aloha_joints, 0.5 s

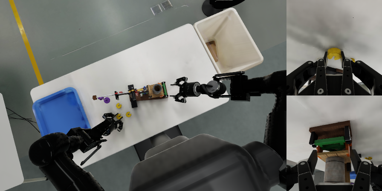R joints 51 -40 -21 87 63 -1 -1, 301 -153 91, 28 54 -80, -91 42 -3, 62. L joints -69 19 59 -85 90 23 6, 263 203 16, 26 -43 -87, 86 51 0, 34. Camera 235 51 926, 11 -4 -99, -33 -94 0
[-1.202, 0.332, 1.028, -1.491, 1.575, 0.400, 0.096, 0.38, 0.898, -0.702, -0.368, 1.527, 1.104, -0.015, -0.023, 0.70]

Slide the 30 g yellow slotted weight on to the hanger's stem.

[-1.391, 0.433, 1.056, -1.721, 1.586, 0.357, 0.124, 0.00, 0.898, -0.702, -0.368, 1.527, 1.104, -0.015, -0.023, 0.71]
